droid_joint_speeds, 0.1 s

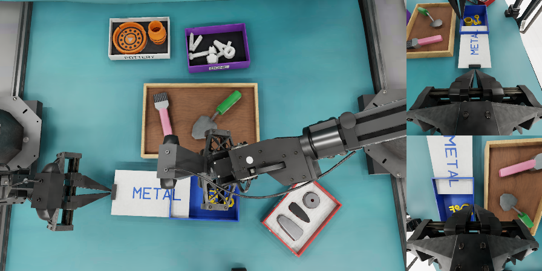R joints 11 21 13 -5 40 20, -82 -8 47, 0 27 -96, 100 -7 -2, 3. L joints -50 -2 73 -63 -39 22, -121 215 41, -4 -77 -64, -100 5 0, 1. Camera -128 -3 673, 20 0 -98, -2 -100 0

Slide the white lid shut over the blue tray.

[0.00, 0.00, 0.00, 0.00, 0.00, 0.00, 1.00, 0.20, 0.07, -0.12, 0.19, 0.07, -0.01, 0.97]
